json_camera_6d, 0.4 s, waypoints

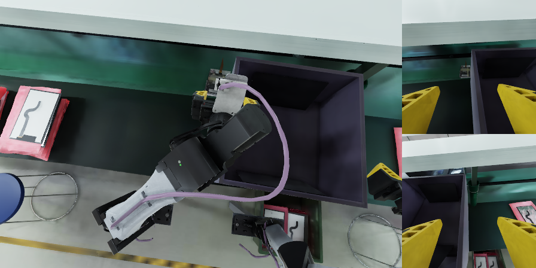R 437 83 415, 13 -73 67, 99 15 -3, 94. L 60 -86 474, 15 -70 70, 98 17 -4, 94. Camera 857, -1 -23 -97
{"right": {"position": [0.437, 0.083, 0.415], "rotation": [0.080, -0.669, -0.739, 0.988, 0.151, -0.030], "gripper": 0.094}, "left": {"position": [0.060, -0.086, 0.474], "rotation": [0.089, -0.698, -0.711, 0.984, 0.170, -0.044], "gripper": 0.094}}

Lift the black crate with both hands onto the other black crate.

{"done": true}
